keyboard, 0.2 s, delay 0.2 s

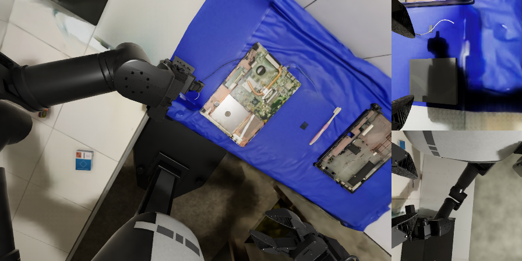R 152 342 -316, -87 -7 49, 49 -8 87, 59. L -31 672 40, 11 98 16, -83 0 55, 92. Camera 709, 0 97 -25, 100 0 0

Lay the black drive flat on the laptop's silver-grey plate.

L> a5 f1
